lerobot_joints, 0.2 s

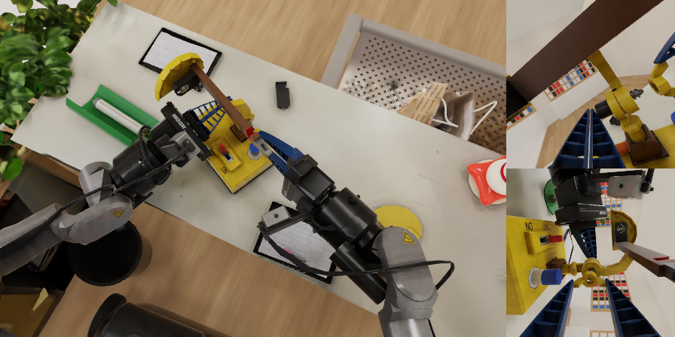R joints -28 -57 38 -85 18 -40 -109, 459 -92 125, 43 90 -7, 8 5 100, 41. L joints -17 19 -33 -91 -138 14 -37, 509 3 123, 83 -52 18, -38 -78 -50, 1. Camera 228 -157 758, 27 10 -96, 35 -94 0
{"right_j1.pos": -27.6, "right_j2.pos": -56.7, "right_j3.pos": 37.5, "right_j4.pos": -85.2, "right_j5.pos": 18.0, "right_j6.pos": -40.2, "right_j7.pos": -109.2, "right_grip.pos": 40, "left_j1.pos": -16.7, "left_j2.pos": 19.3, "left_j3.pos": -33.2, "left_j4.pos": -91.5, "left_j5.pos": -137.7, "left_j6.pos": 13.8, "left_j7.pos": -37.0, "left_grip.pos": 1}

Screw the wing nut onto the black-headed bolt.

{"right_j1.pos": -25.0, "right_j2.pos": -51.9, "right_j3.pos": 34.8, "right_j4.pos": -82.9, "right_j5.pos": 16.3, "right_j6.pos": -41.6, "right_j7.pos": -112.4, "right_grip.pos": 0, "left_j1.pos": -16.7, "left_j2.pos": 19.3, "left_j3.pos": -33.2, "left_j4.pos": -91.5, "left_j5.pos": -137.7, "left_j6.pos": 13.8, "left_j7.pos": -37.0, "left_grip.pos": 2}
